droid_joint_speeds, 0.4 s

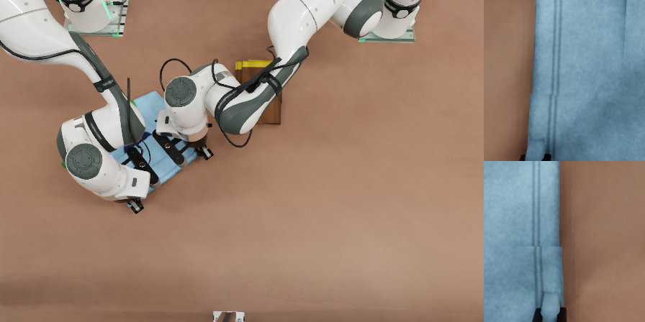R joints 12 44 10 -90 -10 133 -105, 658 -287 36, 0 0 -100, 76 65 0, 12. L joints -52 78 4 -27 -4 106 -3, 504 -110 30, 2 -2 -100, -76 -65 -1, 12. Camera 873 28 1040, -32 -1 -95, -2 100 0

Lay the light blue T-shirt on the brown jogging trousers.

[-0.01, -0.29, 0.09, -0.07, 0.04, -0.12, 0.14, 1.00, -0.05, -0.83, 0.08, -1.09, 0.06, 0.31, 0.13, 1.00]
